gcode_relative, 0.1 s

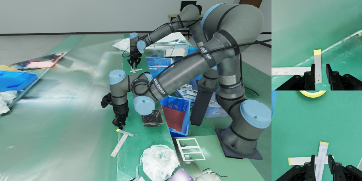R 657 -468 53, -1 1 -100, 85 52 0, 33. L 603 288 50, 0 1 -100, -28 -96 -1, 28. Camera 443 797 642, 13 -82 -56, -99 -15 -1

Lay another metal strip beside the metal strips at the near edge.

T1 G91 G1 X6.1 Y-13.5 Z-3.2 A0.0 B0.0 C-2.1 S33.9
T2 G91 G1 X0.4 Y1.4 Z-2.0 A-0.2 B0.0 C0.4 S28.0
